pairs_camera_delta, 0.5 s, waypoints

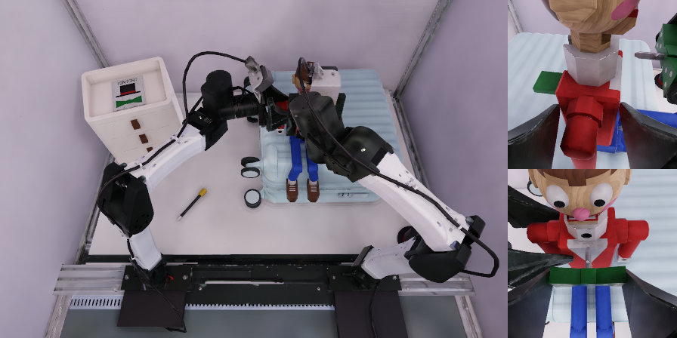R 132 -126 733, 3 -63 77, 100 0 -3, 65. L 94 -161 808, 98 -17 6, 18 84 -51, 57. Camera 971, -4 -52 -85

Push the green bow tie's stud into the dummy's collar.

R: position x=+0 y=-5 z=+5 rotation rx=+0.1 ry=+0.7 rz=-0.5 grip=-40 | L: position x=+0 y=+0 z=+0 grip=-42
